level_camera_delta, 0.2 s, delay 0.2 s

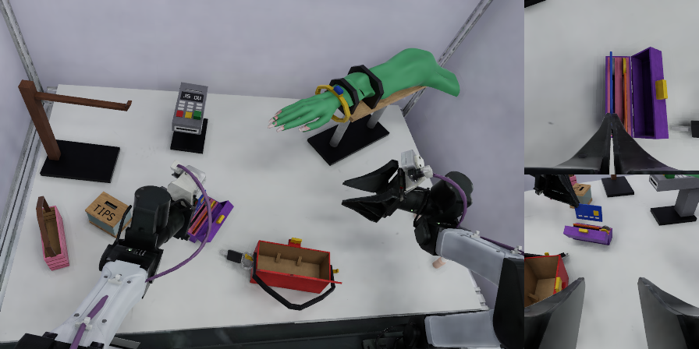R 318 654 456, -98 -3 20, 20 1 98, 50. L -22 747 428, 41 41 82, 90 -2 -44, 2. Camera 859, 15 80 58, 98 -18 0

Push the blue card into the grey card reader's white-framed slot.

R500500500500500500499 L486467520494490465498
